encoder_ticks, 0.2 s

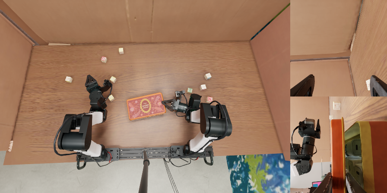R joints -7 110 22 46 -76 49, 284 -123 65, 32 94 -14, -2 -14 -99, 16. L joints -4 102 27 67 -28 87, 423 304 139, 90 41 -12, -12 -4 -99, 59. Camera 65 1 932, 29 -1 -96, -4 -100 0
1966,3304,2299,2569,1179,2601,16,2006,3205,2355,2807,1732,3038,59

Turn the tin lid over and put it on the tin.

1945,3301,2310,2547,1170,2577,30,2006,3205,2355,2807,1732,3038,60
